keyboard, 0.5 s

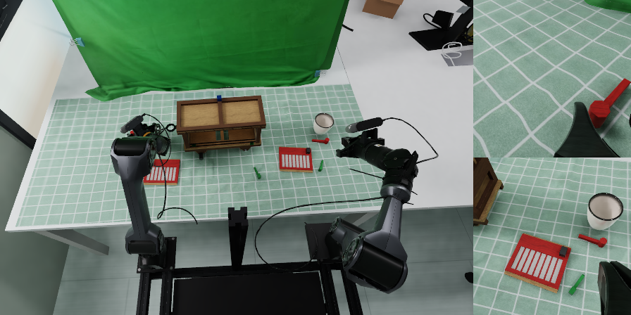R 345 714 449, -22 67 71, 96 1 29, 0. L -409 914 614, -68 49 55, 64 2 77, 39. Camera 951, 1 88 48, 100 -1 0

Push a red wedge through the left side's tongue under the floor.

L> a6 f5 w5
